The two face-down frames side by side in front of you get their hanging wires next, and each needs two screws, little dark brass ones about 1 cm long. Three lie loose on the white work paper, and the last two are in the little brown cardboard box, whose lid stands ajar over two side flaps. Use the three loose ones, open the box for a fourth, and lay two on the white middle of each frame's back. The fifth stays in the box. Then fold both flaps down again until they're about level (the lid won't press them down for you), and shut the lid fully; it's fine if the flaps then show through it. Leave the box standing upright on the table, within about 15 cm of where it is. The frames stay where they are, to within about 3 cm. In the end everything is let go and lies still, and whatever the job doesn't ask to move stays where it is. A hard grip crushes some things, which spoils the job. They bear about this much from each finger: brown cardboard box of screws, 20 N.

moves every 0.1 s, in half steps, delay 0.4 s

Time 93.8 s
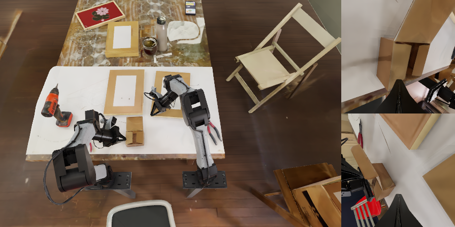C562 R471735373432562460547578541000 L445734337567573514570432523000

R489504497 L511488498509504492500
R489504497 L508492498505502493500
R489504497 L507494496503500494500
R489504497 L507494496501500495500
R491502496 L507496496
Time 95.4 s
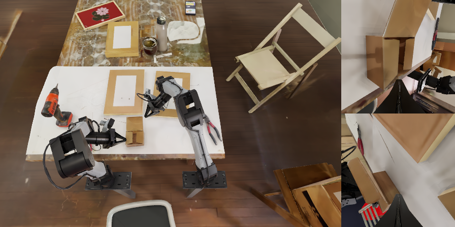C562 R466738372433561459551579534000 L446733336578560517558420513000

R493526465490500494500 L501524506495498499500
R498510480493502495500 L499520503494500501500
R504506486494502497500 L497520499493500504500
R501482495500502500500 L496520498492502507500
R495458503504500502500 L496518498492502507500
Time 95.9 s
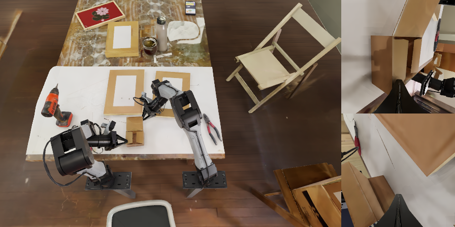C562 R461743368434561457550579536000 L447737336579558521557418512000

R493444500 L495518496492502507500
R487428498506500503500 L495518496495502507500
R491428480504500502500 L495518496495502507500
R494422466503500501500 L495518496495502507500
R493416456 L495518496493502508500
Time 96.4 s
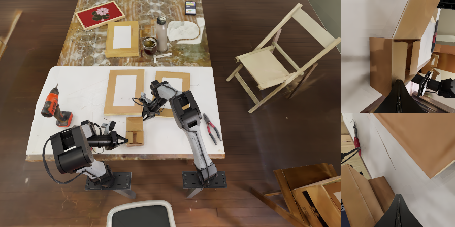C562 R460742368434561457550579535000 L448737337580556521555417513000

R495418447 L494518494493502508500
R497430439 L494516494495502507500
R499438436 L494516494495502507500
R502452432 L487496505502502511500
R503462429 L480476517505502513500
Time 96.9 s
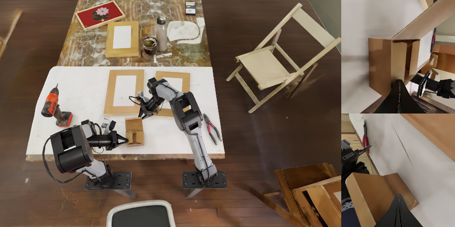C562 R457732363434561457550579536000 L448737337580556521554417513000

R502478425504502495500 L460460514505502513514
R503490422506504490500 L443448513504502511512
R504508428510504481500 L427444515510502508521
R508524435513506474500 L423448515515506510513
R510538453516506472500 L442468508516508507511
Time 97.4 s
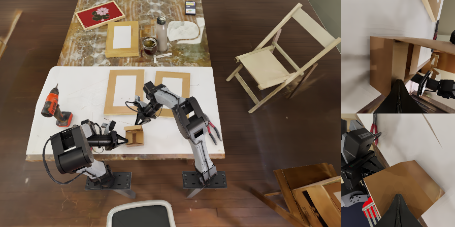C562 R456727350434561457550579536000 L447736336579558518556419516003

R512546465515508470500 L461484500513508506505
R513550483513508474500 L478492499509506504500
R517554493508506479500 L482492506509504504500
R512542505508506486500 L485492511508502502500
R510536508507504492500 L486490513506500503500
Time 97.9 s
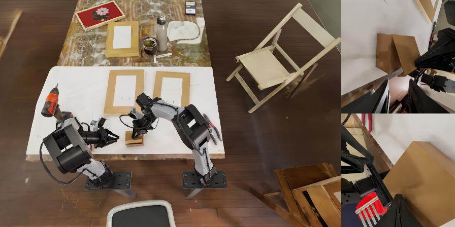C562 R453733337441570459557571541000 L437728335579559517557420517029

R511528503504504491500 L486490513505498501500
R515522498504502491500 L487488514505498501500
R516520495502502492500 L490490511
R519518496502502492500 L495494507
R519518496501502490500 L498498504
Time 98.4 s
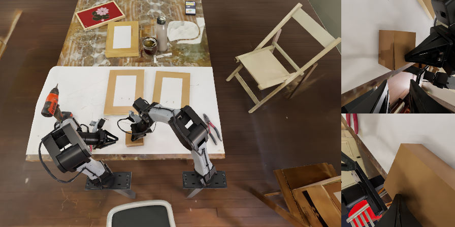C562 R452738338443574464560568543000 L436728334578560516558420515029

R518518494501502490500
R514514496502502492500
R511508498
R506502499
R504502500
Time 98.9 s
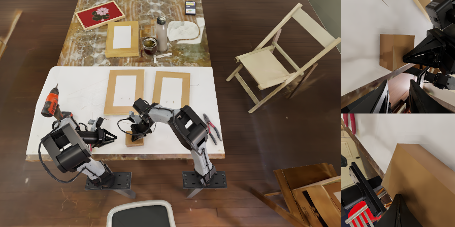C562 R453739338444575465561566543000 L434727335578560518559420514029

R504502500
R504502500
R504502500
R504502500
R504500500
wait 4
R494468510505500504500
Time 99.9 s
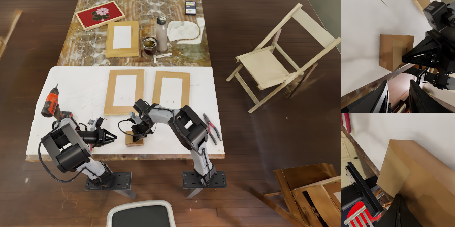C562 R454740337445576465562565543000 L434727336578560518558420513029

R489434518510500508500
R502398527511500510516
R506364538511500515516
R507358544509498520529
R512372553510496522519
R511416538507496519515
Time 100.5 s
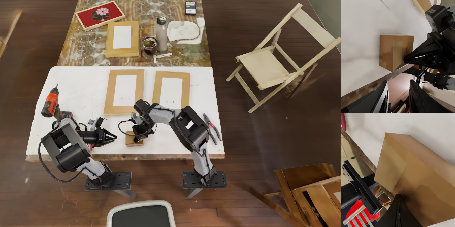C562 R457738336450579465567561542004 L434727336578560518558420513029

R505446525503494517506
R495456515503494517500
R484456516504496519500
R478458518505496520500
R480458517505498520500
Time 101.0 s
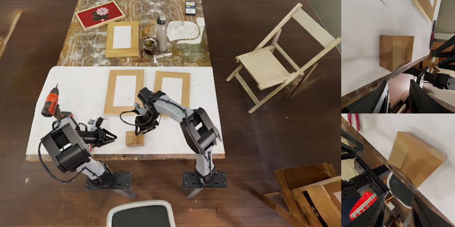C562 R464723340451580465568560541039 L434727336578560518558420513029

R480458517504498519500
R480458517504498519500
R482464513503498517500
R488474503501498513500
R493484500499498510500
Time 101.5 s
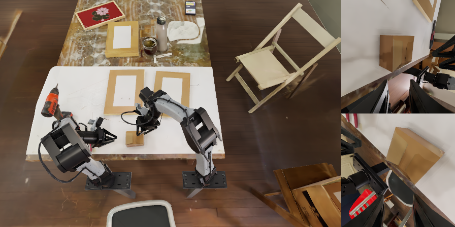C562 R464722341451580465567560543039 L434727336578560518558420513029

R495488499
R497494502
R498496501
hold
hold
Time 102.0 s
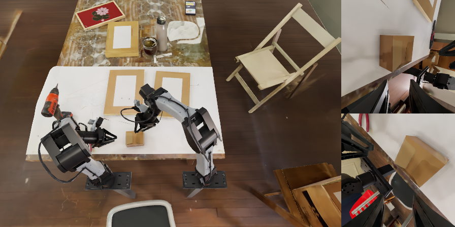C562 R462718342446576465562565544039 L434727336578560518558420513029

hold
hold
hold
hold
hold
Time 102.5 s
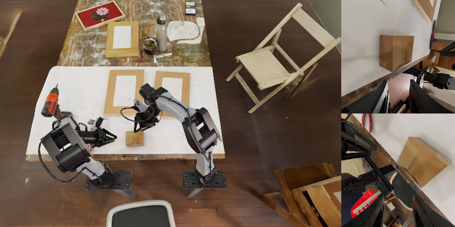C562 R462718342445576465562565544039 L434727336578560518558420513029

hold
hold
hold
hold
hold
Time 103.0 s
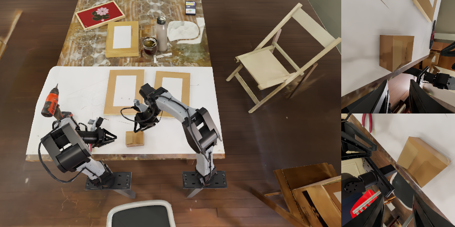C562 R462718342445576465562565544039 L434727336578560518558420513029

hold
hold
hold
hold
hold
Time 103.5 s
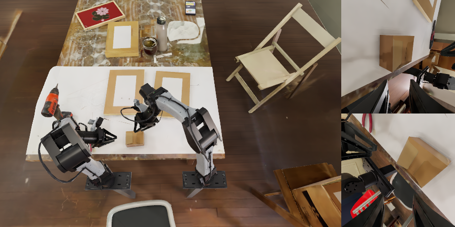C562 R462718342445576465562565544039 L434727336578560518558420513029

done
